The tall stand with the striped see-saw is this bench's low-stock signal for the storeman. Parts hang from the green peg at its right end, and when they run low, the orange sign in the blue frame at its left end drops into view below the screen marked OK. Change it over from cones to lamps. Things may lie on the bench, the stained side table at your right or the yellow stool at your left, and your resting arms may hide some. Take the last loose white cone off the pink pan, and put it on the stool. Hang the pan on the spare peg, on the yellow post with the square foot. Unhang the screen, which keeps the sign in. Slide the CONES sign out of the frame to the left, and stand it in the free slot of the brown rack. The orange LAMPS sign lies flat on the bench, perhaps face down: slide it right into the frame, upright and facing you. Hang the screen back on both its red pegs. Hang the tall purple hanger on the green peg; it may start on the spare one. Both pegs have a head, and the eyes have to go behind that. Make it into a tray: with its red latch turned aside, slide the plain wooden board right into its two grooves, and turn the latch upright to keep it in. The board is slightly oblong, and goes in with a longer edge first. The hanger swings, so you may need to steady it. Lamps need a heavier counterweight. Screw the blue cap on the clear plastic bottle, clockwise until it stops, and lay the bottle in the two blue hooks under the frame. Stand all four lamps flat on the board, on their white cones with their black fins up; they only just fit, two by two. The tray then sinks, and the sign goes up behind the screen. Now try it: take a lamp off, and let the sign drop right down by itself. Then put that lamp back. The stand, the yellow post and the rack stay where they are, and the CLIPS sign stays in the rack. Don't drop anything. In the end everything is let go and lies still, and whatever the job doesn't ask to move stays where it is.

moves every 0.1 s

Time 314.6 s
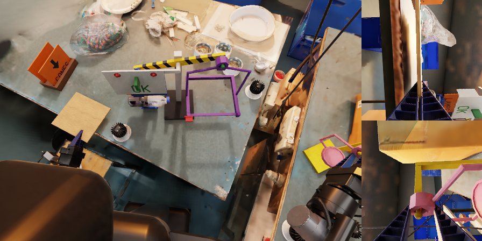C570 R638639276573501568498600501038e538650183 L395688308512500599500400500005e360643196

hold
R500500500500500500523
R500500500500500500523
R500500500500500500516
hold
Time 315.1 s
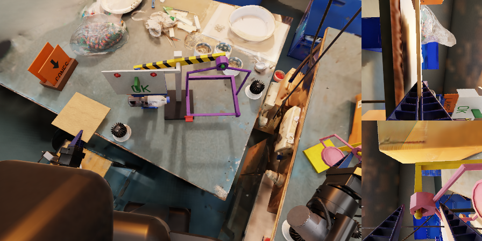C570 R638639276573501568498600501060e538650182 L395688308512500599500400500005e360643196

hold
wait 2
R484500488
R468500476499499500500
R455502496497493500500e479490471
R448502524495487499500
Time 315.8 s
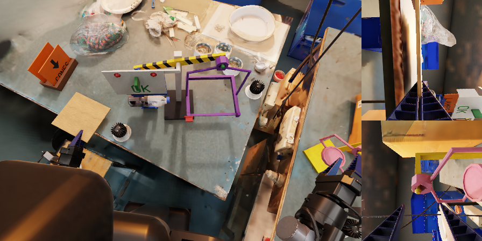C570 R625639273569502572499600498060e531648175 L395688308512500599500400500005e360642195

R442504540495484500500
R442505541495484500500
R440506541496484500500 L507475493500503500496
R438506538496485500500 L514449485500507500496
R437507535496485500500 L528443474501515499496
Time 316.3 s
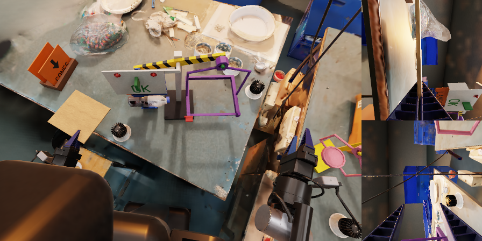C570 R595642293547509588501599489060e531647173 L399676304520500598501400500005e355634193

R436505534498484500500 L538451466500522499496
R434506532498483500500 L544471467499528499496
R433507530497483500500 L545484471500531499496
R431507525498482500500 L544493474501533500496
R431507521499481500500 L543495476500533501496
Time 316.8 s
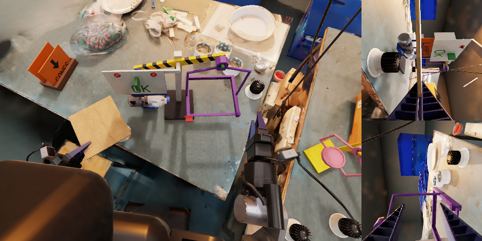C570 R561645308518512597505599486060e536646175 L421664288567500574499400500005e338617209

R430508514499479500466 L543497480500533501496
R429508509499478500466 L545498483501533500496
R428508500500477500479 L545500488501532500496
R428507494502476501500 L546500491501532500496
R434510484504473502500 L547501493502533501496
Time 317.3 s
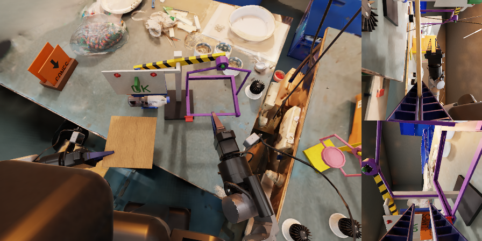C570 R526647309478509597509599493027e556630178 L445663279597500524500400501005e337617236

R439512477506470503500 L548501495502533500496
R449513464507466504500e559424574 L533500499501522500496
R460511455507464504500e530455560 L518500501501512500496
R474518451503465502500 L507502499501505500496
R481522452501468502500 L503501500
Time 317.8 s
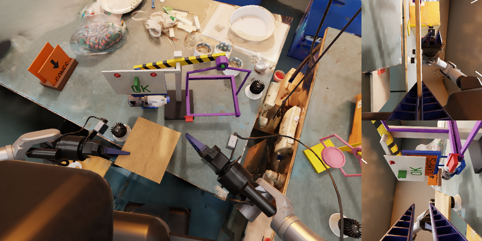C570 R504651290428496569501600507027e578606203 L457663278600499496499400500005e344623254

R483532450497469500500
R483540448493469498500
R489528466495480498500
R495514485498490499500
R497505494499496500500
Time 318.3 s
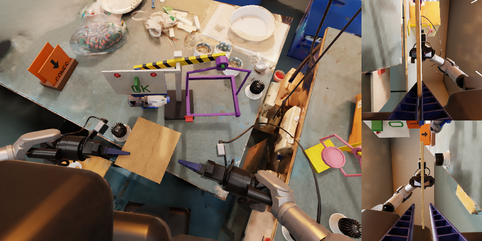C570 R498664272408501538501600500027e578611211 L457664278600500496499400500005e344623254

R499502499
hold
hold
R490501505
R483501509
R485498506
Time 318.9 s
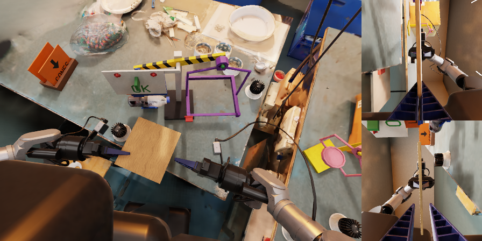C570 R495664274408501538501600500027e577613212 L457664278600499496499400500005e345623254

R488498504
R487500505
R487499505
R490499504
R493499502
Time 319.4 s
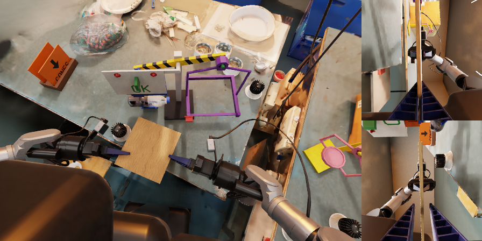C570 R490664276408501538501600500027e577615213 L457664278600499496499400500005e345623254

R493500502
R493500502
R492499503
R492500503
R494500501500500500473
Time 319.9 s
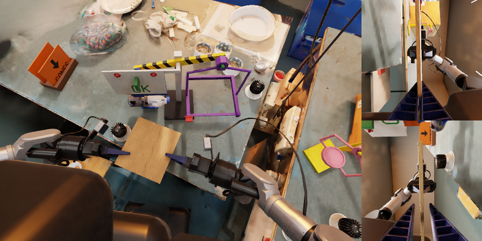C570 R487664277408501538501600500020e576616214 L457664278600499496499400500005e345623254

R497500500499500500473
R499499499500500500487
hold
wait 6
L500500501500500501524
L500500501500500501524
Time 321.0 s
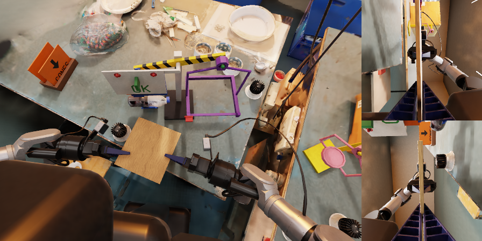C570 R486664277408501538501600500005e576616213 L457664278600500496500400499017e344623254

L499499499499500500518
hold
hold
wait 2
R523500485500505501496 L480500501501500500500
R545501469500510501496 L460500502
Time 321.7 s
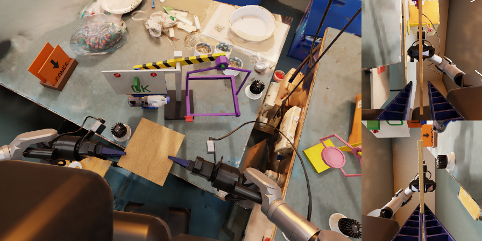C570 R492663273410499543500600501005e577613210 L452663278600499495499400500028e343621253

R555505461498518499496 L468503509522497503500
R555504462498525499496 L486502512542495504500
R550503468498529501496 L502498512549495504500
R546504477498530501496 L509499512550495505500
R540504487499531501496 L521498516550495507500
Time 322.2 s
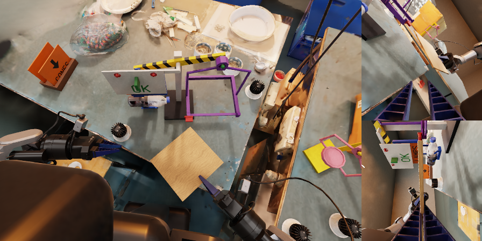C570 R519665259439500580501600501005e576602191 L449665284599508506510430429028e339618246

R535504494499532501496 L530499520549494509500
R528503502499532501496 L535497522549494509500
R523502508500531501496 L537498522549494510500
R517501520500528501496 L539498524549495511500
R514501530500525501496e475523470 L540498524549496511500
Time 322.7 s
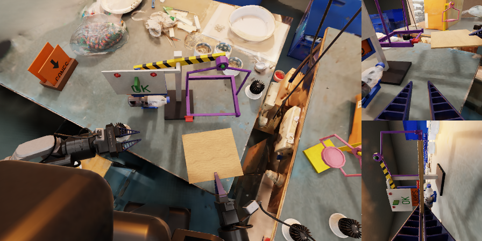C570 R532667264490501599501600499005e568607177 L467665296595513527525518405028e346632245

R506498526501513501496e483518482 L542498525549497513500
R502498518501504501496 L544500525549498515500
R501499510 L545500526549499517506
R499498504 L546502526549499518506
L546502527549499518508
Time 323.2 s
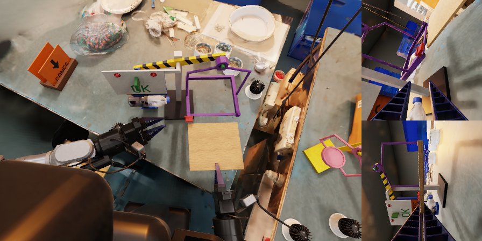C570 R533667270498500600500600500005e564611173 L489665310591509541509591460034e364645256

L546503527549499518505
L529504518531499512500
L513504509513499505500e517510497
L503502504504500502500e506506495
L500501502
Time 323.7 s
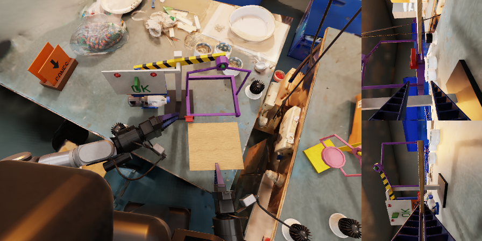C570 R533667270498500600500600500005e564611173 L500666316590506544495600497038e377651259

L499500502
hold
hold
R501500503 L508501504
R502500505 L515501507
R503500505 L517500507501500499500
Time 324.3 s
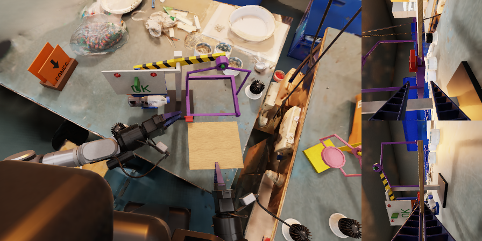C570 R533667271498500600500600500005e564612173 L503666318590505544495600498038e380651260

R502500504 L513501505e515506498
R502500503 L509502505
R503500502 L508501504
R503500504 L508500503
R503500505 L507500504
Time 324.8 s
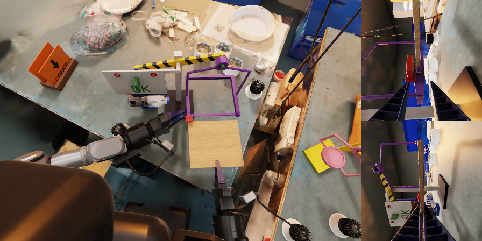C570 R534667273498500600500600500005e565612174 L508667320589505544496600498038e385653260

R503500506 L507499504
R503500506 L507499504
R503499504 L505499502
R502500501 L502500501500500500471
L500500500500500500471
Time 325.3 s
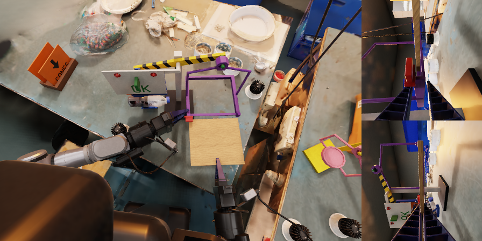C570 R534667275498500600500600500005e565612174 L510667321589505545496600498022e387653261

L500499500500500500483
L500500499500500500491
L501500500500500500491
L501500500500500500491
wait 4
R501499501 L500500499501500499490
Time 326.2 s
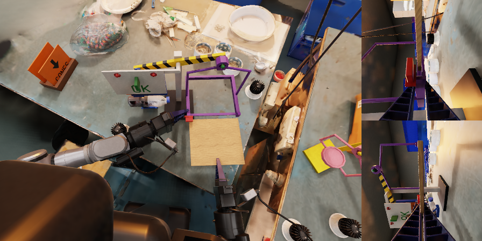C570 R534667275498500600500600500005e565612174 L510667321589504545496600499018e388653260

R501499502 L500500499501500498490
R500499503 L499501500500500497490
R500499503499500500496 L498500502501500497490
R500499502 L497502503
L495503504
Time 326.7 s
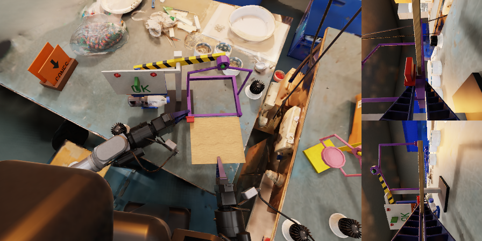C570 R535666276498501600500600499005e565612175 L511666320590500544500600500018e395661247

L496503503
L497502502
L498502501
hold
hold
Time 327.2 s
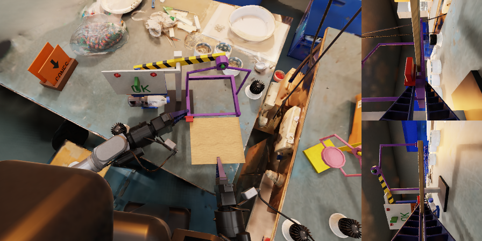C570 R535666276498501600500600499005e565612175 L510667321590500544500600500018e395661246

hold
hold
R500500501
R500499503
R500499503
R500499503
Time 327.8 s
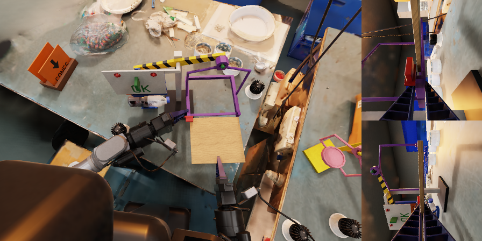C570 R535666276498501600500600499005e565612175 L510667321590500544500600500018e396661246

R500500504
R499499504
R499499503
R500499503
R500499504
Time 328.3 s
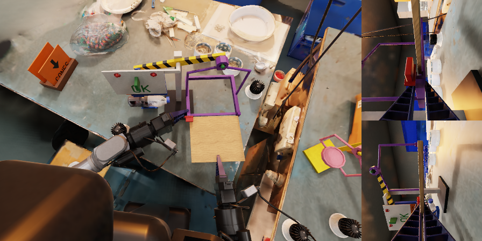C570 R535666277498501600501600499005e566612175 L510667321590500544500600500018e396661246

R500499504
R500500504
R500500504
R500499505
R500499507
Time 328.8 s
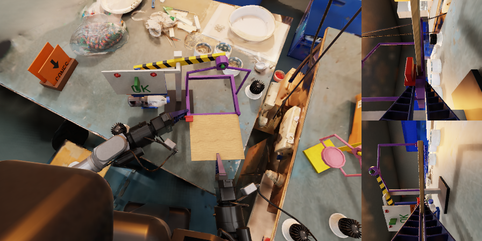C570 R535666279498501600501600499005e566613176 L510667321590500544500600500018e396661246

R500500508
R500500509
R500499506
R500499502
hold
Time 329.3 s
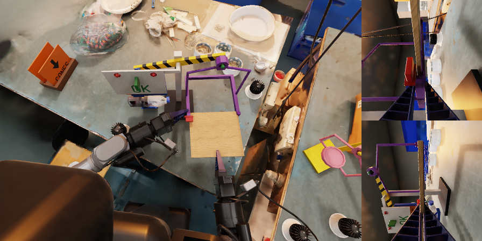C570 R535666282498501600501600499005e566615177 L510667321590500544500600500018e396661246

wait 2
R500500507499499500496
R500500514
R499499524
R498500531
R498500534
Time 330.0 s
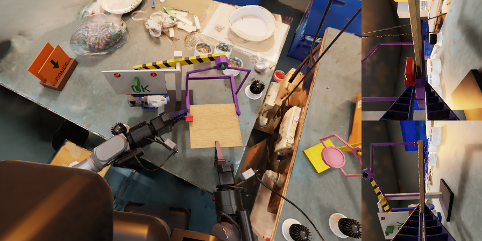C570 R534666292497502600500600498005e566619180 L510667321590500544500600500018e396661246

R499500533
R499499533
R499499533
R499499534
R500499534
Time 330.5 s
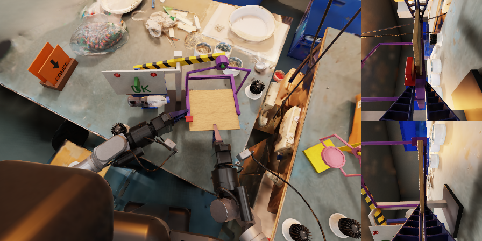C570 R533666309497503600500600497005e565628187 L510667321590500544500600500018e396661246

R500499527
R500499520e493515508
R500499511501500500514e494510502
R501499504501500500510
R501500501500500500506
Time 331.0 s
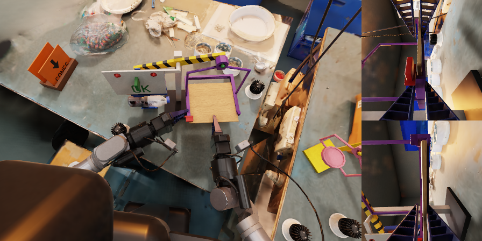C570 R533666315497502600500600498015e563633190 L510666321590500544500600500018e396661246

hold
hold
hold
R500501491
R500502481501500500500
R500502476
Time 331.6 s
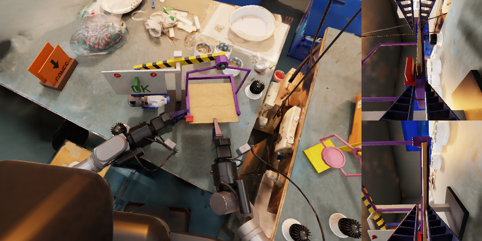C570 R534666311497501600501600499014e563631188 L510666321590500544500600500018e396661246

R500503476501499500500
R500502486500499500486
R500504494499500500486
hold
hold
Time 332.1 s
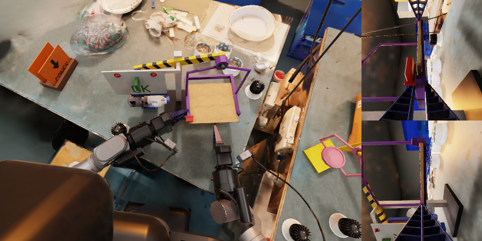C570 R534667306496500600500600500000e564628186 L510666321590500544500600500018e396661246

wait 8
R500500508
R500500514
R500499512
R501499511
R501500511
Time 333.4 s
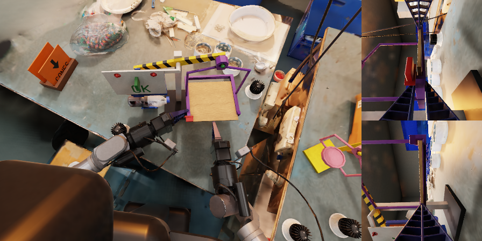C570 R533667311496500600500600500000e563631188 L510667321590500544500600500018e396661246

R501499511
R501499509
R502499506
R502500505
R501500506
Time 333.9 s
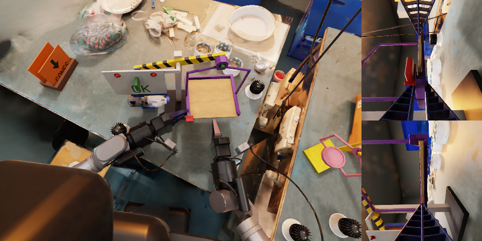C570 R533667314496500600500600500000e563633190 L510667321590500544500600500018e396661246

R501500508
R501499508
R502499505
R501500502
R501500501
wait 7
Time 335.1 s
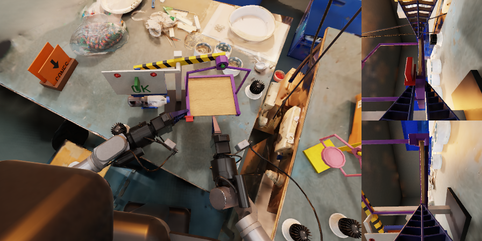C570 R533667316496500600500600500000e562634190 L510667321590500544500600500018e395661246

R497500482 L500500500500500500519
R494499464 L500500500500500500519
R476499469499500500514 L484498490500499500514
R460496484499500500511 L468495479
R451492492500500502523 L462495472
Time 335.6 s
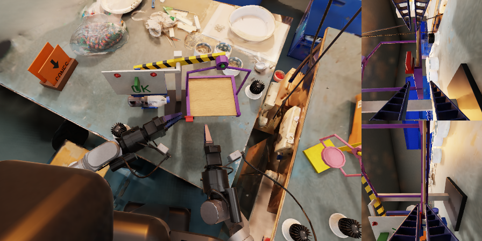C570 R522665306497500600502600500014e558634182 L501667315589501545499600499036e385660242

R452493493500500502515 L462492472
R465495495500499502508 L456488477501498499500
R478497496e480511490 L451485482500495499500
R491499498e486506492 L444480487500492499500e457481466
R498499499 L438475489501491499500
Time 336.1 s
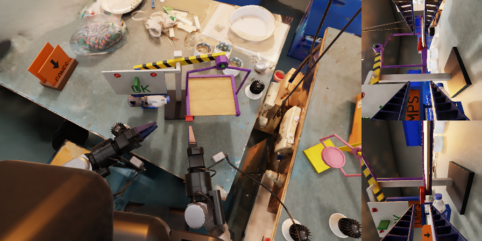C570 R510664304496500600500600500025e548641178 L476662305586501551499600500036e367655224

L435474494501490499500
L433476498500488499500e483477443
L432477505500488500500e489477451
L433478509500488500500
L433480517501487500500
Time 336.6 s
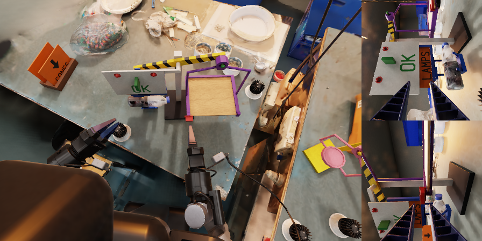C570 R510663304496500600500600500025e547641178 L443652306574501567499600499036e360644199

L434482521501487500500
L434482523501487500500
L434482523501487500500
L434482524501487500500e490487496
L434483524501486500500e487487500
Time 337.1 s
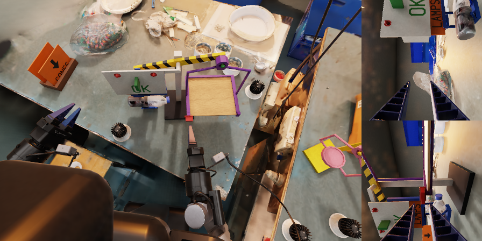C570 R510663304496500600500600500025e547641178 L409643317557500582500600499036e358639193

L455489517500491501500
L476494509500495501500
L491496503e501501500
L497497501
L499497501
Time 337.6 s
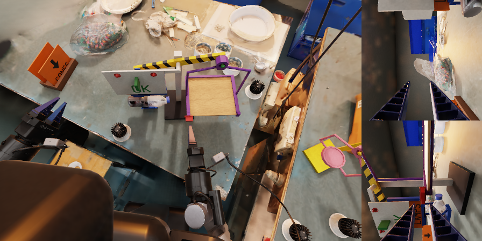C570 R510663304496500600500600500025e547641178 L400642321552502585499600499036e356636193

L500497501
L500497501
L500497501
L500497500
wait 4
Re487504492
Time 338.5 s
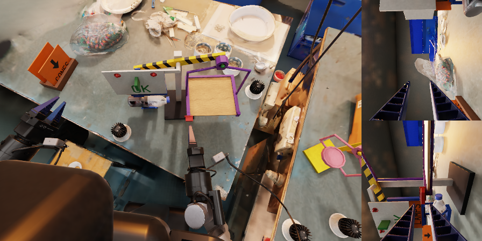C570 R509663304496500600501600500025e546641177 L400641321552501586499600499036e356636193

Re474507485
R504500500e468507484
R503500500e466507485
R502502500e461508486
R503505500e458507487
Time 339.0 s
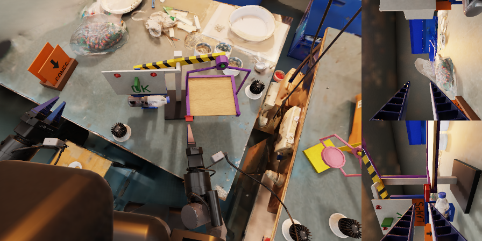C570 R508661304494497600500600503025e535644172 L400641321552501586499600499036e356636193

R506508499497502500500e460506489
R507510499497502500500
R506509500497502500500
R503506500e475504494
R502505500e476504494
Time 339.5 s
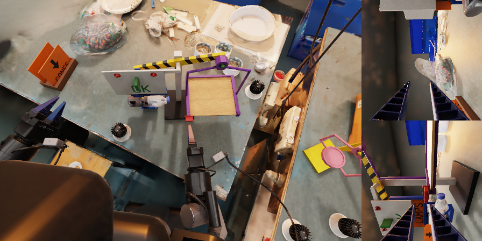C570 R509662304495498600500600502025e530645170 L400641321552501586499600499036e356636193

R503506499
R502504500
R501503500e487502497
Re489502498
R502502500
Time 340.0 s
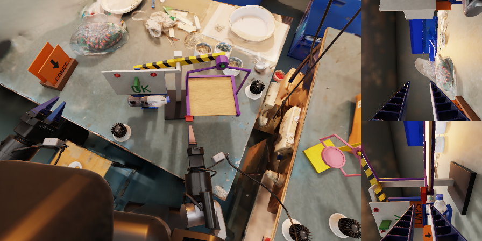C570 R510663304496499600500600501025e526645169 L400641321552501586499600499036e356636193

hold
hold
hold
hold
hold
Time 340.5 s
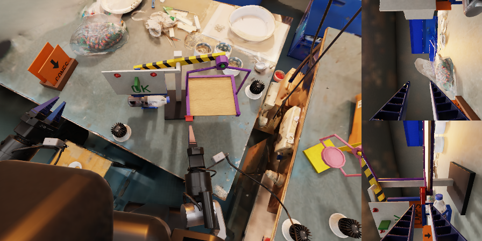C570 R510663304496500600500600500025e525646169 L400641321552501586499600499036e356636193

hold
hold
R498501511499501500500
R496502522499503500500
R497499522
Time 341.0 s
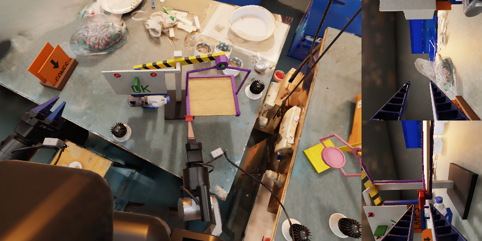C570 R509664309498501600500600499025e521649172 L400641321552501586499600499036e356636193

R499499517
R500500509500500500475
R500499504500499500475
R500500501500499500488
R500499501501500500493
